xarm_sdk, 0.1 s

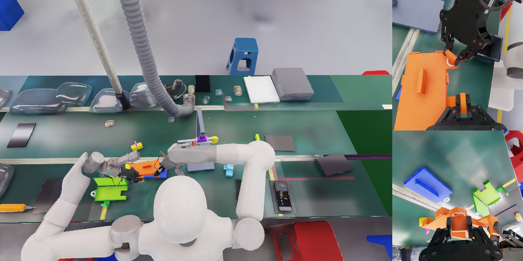R 323 152 210, 5 46 -89, -79 56 25, 25. L 290 236 217, 0 -65 -76, -94 -25 21, 8. Camera -97 -16 1244, 55 -3 -84, -4 -100 2
right.set_servo_cartesian([323.0, 151.8, 210.1, 164.4, 23.0, -131.4])
right.set_gripper_position(304)
left.set_servo_cartesian([290.4, 236.3, 216.9, 164.4, -37.6, -65.3])
left.set_gripper_position(96)

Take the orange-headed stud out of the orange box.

right.set_servo_cartesian([322.3, 152.7, 212.4, 166.9, 20.8, -141.1])
right.set_gripper_position(0)
left.set_servo_cartesian([290.5, 236.4, 216.9, 164.4, -37.6, -65.3])
left.set_gripper_position(0)
